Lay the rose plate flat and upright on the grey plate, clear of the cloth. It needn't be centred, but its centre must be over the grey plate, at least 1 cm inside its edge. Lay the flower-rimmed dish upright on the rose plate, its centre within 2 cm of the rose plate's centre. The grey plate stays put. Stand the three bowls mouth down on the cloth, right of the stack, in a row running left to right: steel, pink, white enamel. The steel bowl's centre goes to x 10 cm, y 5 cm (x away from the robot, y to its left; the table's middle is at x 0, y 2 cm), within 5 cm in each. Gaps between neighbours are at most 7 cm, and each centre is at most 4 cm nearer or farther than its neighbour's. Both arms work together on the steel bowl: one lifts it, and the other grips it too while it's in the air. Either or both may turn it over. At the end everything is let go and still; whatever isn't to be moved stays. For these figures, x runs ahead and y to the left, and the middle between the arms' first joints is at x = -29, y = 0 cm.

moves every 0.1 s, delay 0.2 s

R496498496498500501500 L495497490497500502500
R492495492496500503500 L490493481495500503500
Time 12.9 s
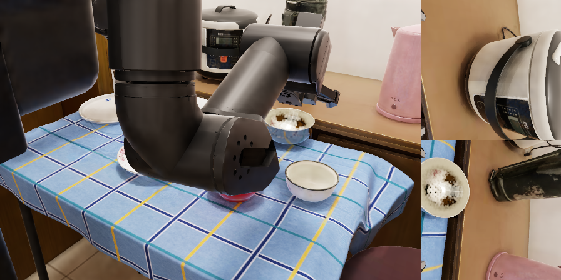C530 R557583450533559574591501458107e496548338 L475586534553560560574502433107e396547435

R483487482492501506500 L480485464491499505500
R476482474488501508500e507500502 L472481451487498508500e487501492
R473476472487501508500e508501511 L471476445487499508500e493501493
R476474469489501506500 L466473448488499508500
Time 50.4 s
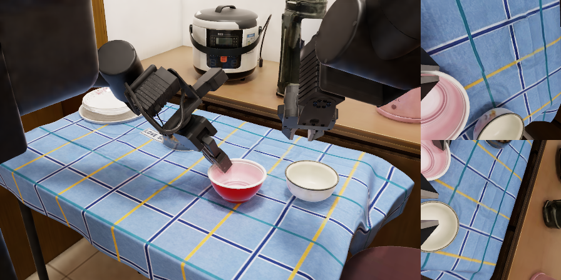C530 R546581407510576564599500485027e560472320 L512610424559580507550471418006e398547436

hold
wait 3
R496499504502500504508 L497486503
R491498508505499508508 L495472507
R484497516509498514527 L494466513494496496494
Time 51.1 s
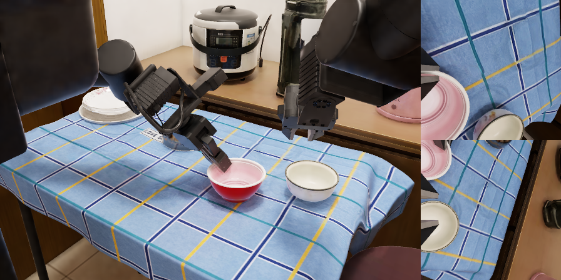C530 R545580407508576564599502486029e559473319 L510609424559581507550471418006e396547437

R478496521512497519523 L493469516488494493494
R477494525514498520536 L489481517483491492494
R478493526514498520524 L489488517480490491494
R478492527514497521536 L488493516478490491494
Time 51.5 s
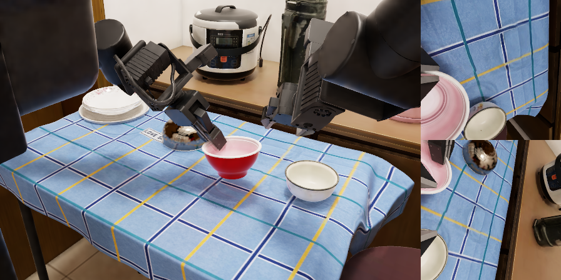C530 R536579414486565575595529492061e557481316 L508596429565576499552454428006e389546439

R479492527515497521525 L488493516478489491494
R479492528515498520525 L488493516479489491494
R478492527514498520513 L487493515479490491494
R477492527514498521507 L487494516479490491494
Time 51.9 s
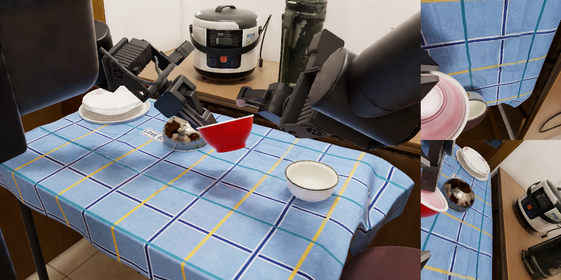C530 R525576424466541584582557506099e550498313 L504592434576563486552427454006e379544439

R477493527514498521500 L488494517479489491494
R477493527514497521500 L488494516478489492494
R477492528514497521500 L488494515478490492494
R478492528514498521500 L488494516479490491494
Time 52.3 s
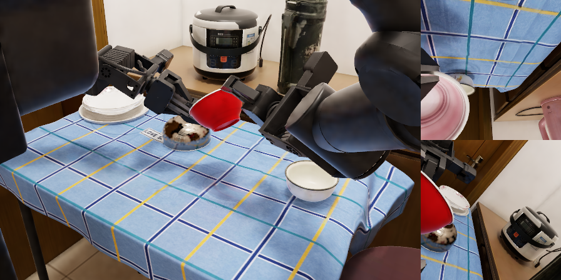C530 R515574433453511588560577523106e541517316 L500588440587546480544411487006e372543436

R478492526513497520500 L488494515479490491494
R484495520509498514500 L488495515478490491494
R490496515507499509500e484519516 L488494515478490491494
R496497508504500504500 L489494515479490492494
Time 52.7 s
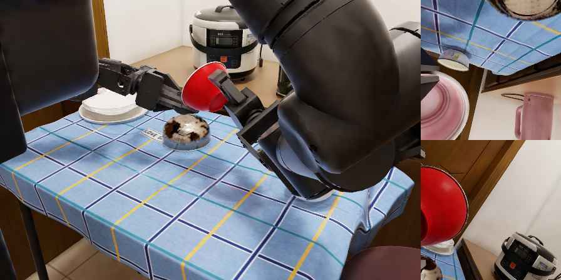C530 R507571442451483585537585538106e532530324 L496584446595526481530407522006e368542434

R500498504 L490494513479491492494e499503487
R502499502 L493496509485493493494e501503488
L495498507490495495494
L498498502495498498494
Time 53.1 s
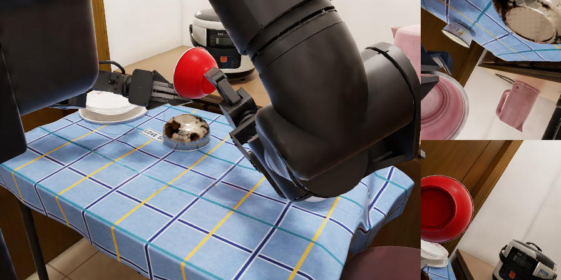C530 R505571444451479585534585541106e529534326 L492581452599511488516414549006e367542431

hold
hold
hold
hold
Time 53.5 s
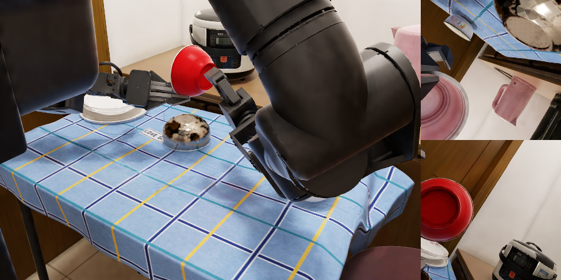C530 R505571444451479585534585541106e529534327 L492581453599509489513416553006e367543430

R498498505499499500500
R495497509
R488493517499499499500
R481491523498498498500
R481489524499497498500
R483490523
